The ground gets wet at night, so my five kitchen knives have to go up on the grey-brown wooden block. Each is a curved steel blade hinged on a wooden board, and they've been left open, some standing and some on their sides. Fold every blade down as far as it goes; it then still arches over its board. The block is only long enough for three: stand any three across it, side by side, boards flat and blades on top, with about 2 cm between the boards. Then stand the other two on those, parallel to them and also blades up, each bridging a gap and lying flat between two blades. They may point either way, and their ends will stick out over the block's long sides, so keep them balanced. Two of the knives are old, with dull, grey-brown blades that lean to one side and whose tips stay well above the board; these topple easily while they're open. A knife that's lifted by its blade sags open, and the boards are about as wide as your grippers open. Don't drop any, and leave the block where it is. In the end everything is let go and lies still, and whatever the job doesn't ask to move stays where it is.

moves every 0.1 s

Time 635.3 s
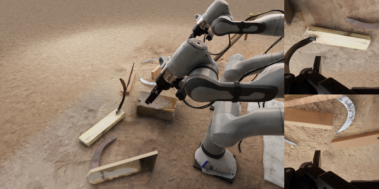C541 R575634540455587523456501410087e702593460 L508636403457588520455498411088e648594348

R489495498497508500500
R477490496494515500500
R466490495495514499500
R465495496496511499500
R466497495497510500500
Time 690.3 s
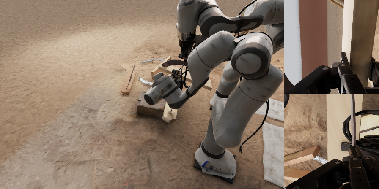C541 R562623467519595526441532426001e665572461 L560654482561508579494600495025e592566383

R495491495500504499516 L495492504506500507490
R493492498499506497517 L494491506509500510490
R493495504498507496508 L493494509509500512490
R494494506497508496506 L492497509510500512490
R494492504496508497500 L491496510510501513490
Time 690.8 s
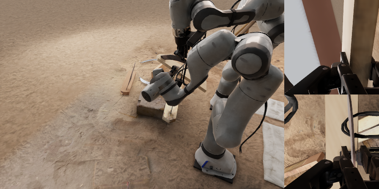C541 R559620468526594521435533431020e658570464 L556647485560505580477597512025e592566383

R494490502495508497506 L491494510510500513490
R494490504495507497500 L491493510510500513490
R493490506496506499506 L492492510510500513490
R493491507497506500500 L491492510509500513490
R491496512500503504500 L491491510509500512490
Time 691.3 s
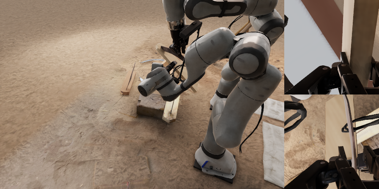C541 R555615472529595510427529438029e651568468 L551639490559502581453582532025e590566383

R489500515502501507500 L493493509508500510490
R492502514503500507500 L495497508506500507490
R496503511503499505500 L497502505503500505490
R495503510502498503500 L499503504501500503490
R495503510501499503500 L499504503501500503490
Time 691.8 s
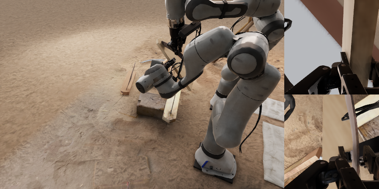C541 R551616477520597513425524439029e654568466 L549635493559501580445574540025e589566384

R496502508 L499504503
R497501507501499502500 L499504502500500502490
R497501507502499502500 L499504502500500502490
R497501507502499503500 L499504503501500502490
R498501506 L499505502
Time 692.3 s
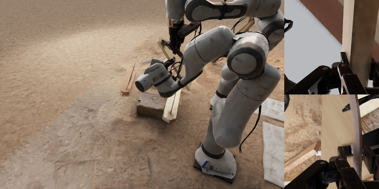C541 R549616481516598515425522438029e655569466 L548634493560500580443571542025e589566384

R499501503 L499506502
L499506502
R499501501500500500471 L500506501
R499501501500500500471 L500507501
R500500501500500500473 L500506501
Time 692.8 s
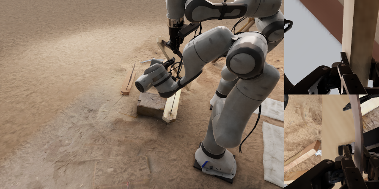C541 R549617481516598515425522438012e655569465 L548635494560500580443571542025e589566384

R500500500500500500483 L500503501
R501500500500500500492
hold
hold
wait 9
L499501500500499500534
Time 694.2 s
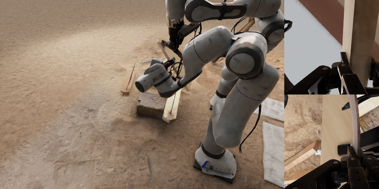C541 R549617481516598515425522438004e655569466 L548635494560501580443571542025e588566384

L499501500500499501534
L499500500500500501534
R497498500 L504501500500501500525
R497498500 L503501500500500500517
L501501500500500500508
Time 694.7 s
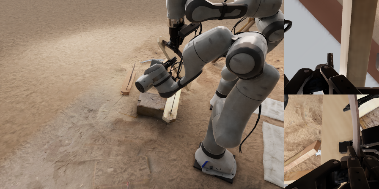C541 R549617481516598515425522438004e655569465 L548635494559501581443571541059e588566384

hold
hold
hold
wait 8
L491500488
L482500476
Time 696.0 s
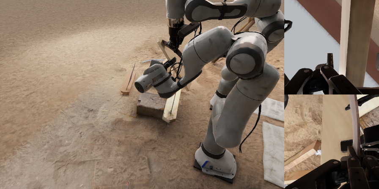C541 R549616481516598515425522438004e655569466 L546635491559502581442571541059e588566384

L485498478
L487499480
L485500479
L484499479
R498493505500508500496 L489499483496496504500
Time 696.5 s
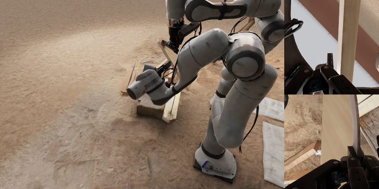C541 R549616482516598515423522440004e654569466 L537635480558503581441571540059e587566382

R495487510500516500496 L492501488492491509500
R489484519499518499496 L490498479489488510500
R486485524499519500496 L490499476489488508500
R480489524500518500496 L488502477490489508500
R476490521500516500496 L489501478490490508500
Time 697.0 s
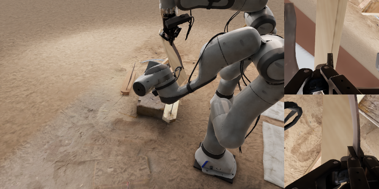C541 R541609493519598508407521470004e643567474 L531636470538528588424564513059e608567379

R482495511500510499496 L494501484493493504500
R479497507499510500496 L494500484493494503500
R473497503501514500496 L490502481492492505500
R472498502500511500496 L491499481493493505500
R472501498499510499496 L497499483493494503500
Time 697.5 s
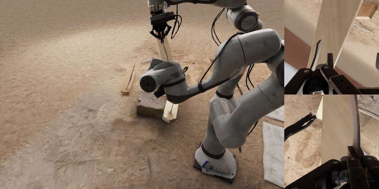C541 R529608497521598503403521489004e629568488 L526635461525541588419558495059e621571378

R472502490500511500496 L493502483492493503500
R466503483500510500496 L491500480492492504500
R479503492500506500496 L497500488495496502500e514506498
R481504490500506500496 L496502488495496502500e510505498
R479504483501508500496 L492502485493494502500
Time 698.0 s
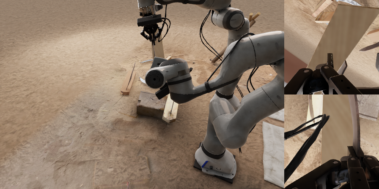C541 R515610492520598500402520508004e613574498 L522636453512554583417552478059e630575379

R469509476500508500496 L492499481492493503500
R478509487499506499496 L497500487495496502500
R482506488499506500496 L496502488494495501500
R482506482500507500496 L494502484492493502500
R473514474500508500496 L493499481491493503500
